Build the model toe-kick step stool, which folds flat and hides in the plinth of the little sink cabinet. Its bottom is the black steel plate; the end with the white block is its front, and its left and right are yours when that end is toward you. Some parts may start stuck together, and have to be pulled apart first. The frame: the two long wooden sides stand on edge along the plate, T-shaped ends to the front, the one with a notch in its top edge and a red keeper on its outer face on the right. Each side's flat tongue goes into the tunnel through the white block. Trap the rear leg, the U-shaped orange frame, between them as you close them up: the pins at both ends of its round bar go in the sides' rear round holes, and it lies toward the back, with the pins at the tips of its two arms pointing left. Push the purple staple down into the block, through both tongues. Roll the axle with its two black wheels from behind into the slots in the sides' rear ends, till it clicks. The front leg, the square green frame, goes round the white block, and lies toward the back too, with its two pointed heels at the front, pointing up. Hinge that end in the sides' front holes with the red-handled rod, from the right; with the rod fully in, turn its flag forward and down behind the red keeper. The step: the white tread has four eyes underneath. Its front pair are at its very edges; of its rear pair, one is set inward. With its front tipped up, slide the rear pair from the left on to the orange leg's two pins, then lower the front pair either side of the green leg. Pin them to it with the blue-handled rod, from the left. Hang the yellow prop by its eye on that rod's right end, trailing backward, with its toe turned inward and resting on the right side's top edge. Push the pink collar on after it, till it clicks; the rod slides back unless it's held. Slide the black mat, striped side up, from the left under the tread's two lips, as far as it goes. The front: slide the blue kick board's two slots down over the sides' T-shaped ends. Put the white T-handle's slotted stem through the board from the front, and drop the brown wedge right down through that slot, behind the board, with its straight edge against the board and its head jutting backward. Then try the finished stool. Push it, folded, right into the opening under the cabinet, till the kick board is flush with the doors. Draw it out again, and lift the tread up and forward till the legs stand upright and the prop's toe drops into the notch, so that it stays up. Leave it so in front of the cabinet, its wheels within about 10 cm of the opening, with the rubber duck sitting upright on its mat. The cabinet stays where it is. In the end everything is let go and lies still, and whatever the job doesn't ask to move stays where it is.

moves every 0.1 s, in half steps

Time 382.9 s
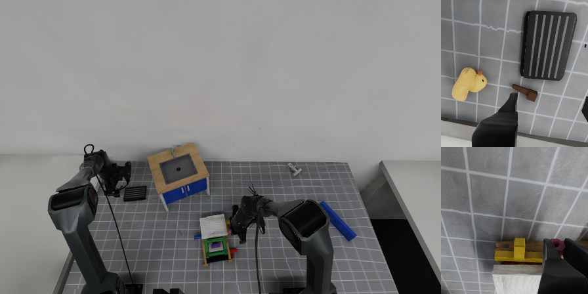C551 R514738329474596494516498401016 L390727372497600503511503401074

L500506498492502494500
L502504494492502494500
L505504488492502494500
L507502484492502494500
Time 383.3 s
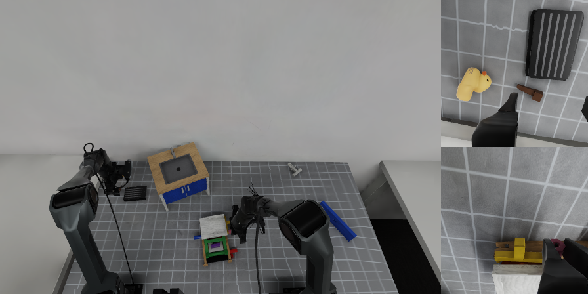C551 R514738329474596494516498401016 L389728374498600503510503401074

L507502482492500496500
L507502482492500496500
L507502484492500496500
L505502486492502496500
